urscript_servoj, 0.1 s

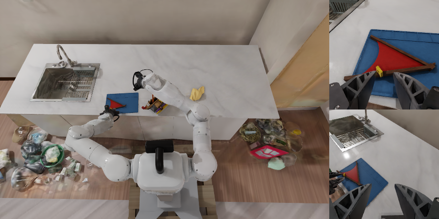R joints -1 -83 22 -68 87 59 -23, 597 159 340, 56 47 -68, 71 -70 10, 36. L joints -13 -31 58 -85 -118 -12 17, 550 413 43, 77 9 -64, 11 -99 -1, 26. Camera -182 -29 1351, 48 1 -88, -2 -100 -2
servoj([-0.0250, -1.4551, 0.3753, -1.1789, 1.5241, 1.0326, -0.4029]) # right
rq_move(133) # right
servoj([-0.2330, -0.5436, 1.0190, -1.4751, -2.0593, -0.2167, 0.2909]) # left
rq_move(167) # left

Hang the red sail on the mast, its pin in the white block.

rq_move(136) # right
servoj([-0.1935, -0.6100, 0.9609, -1.5161, -2.1766, -0.2700, 0.4760]) # left
rq_move(171) # left
